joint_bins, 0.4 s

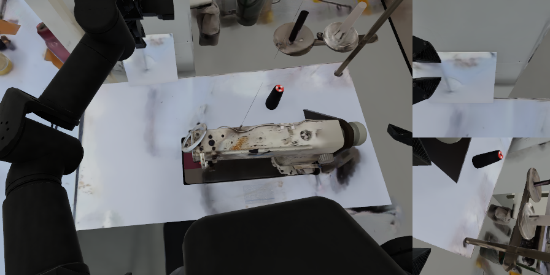R joints 25 -37 -52 -104 -13 32 72, 369 -545 185, 70 40 -59, 50 -87 1, 108. L joints -75 26 -64 -68 -30 36 -80, 673 208 223, 35 -1 -94, -94 -2 -35, 23. Camera 140 47 814, 31 -3 -95, -9 -100 0

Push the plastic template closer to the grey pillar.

128 128 128 128 128 128 128 255 143 160 131 48 114 168 117 140
